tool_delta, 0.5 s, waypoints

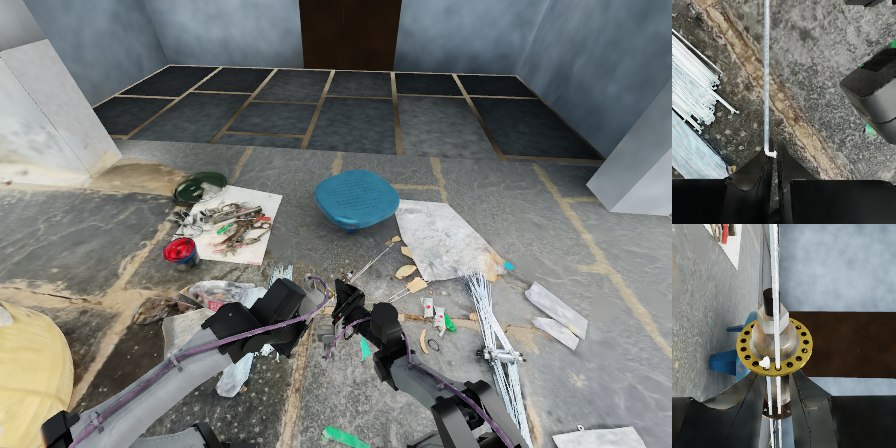R 1 657 407, -74 5 67, -2 -100 5, 17. L -103 676 265, 34 86 37, 75 -1 -67, 2. Camera 876, 0 71 70, 100 0 0

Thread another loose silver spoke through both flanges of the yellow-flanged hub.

R500500500500500500483 L520499500501503502499
